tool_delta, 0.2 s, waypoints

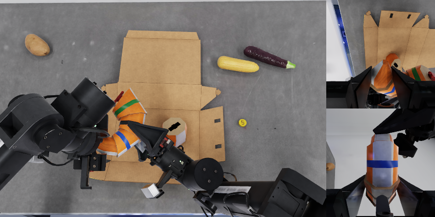R -77 605 263, -79 -35 50, 30 -94 -17, 50. L -128 597 221, 17 96 22, 1 -22 97, 34. Camera 848, -1 89 46, 100 1 0

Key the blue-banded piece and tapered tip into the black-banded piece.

R502500499499500497458 L498497499502498499466
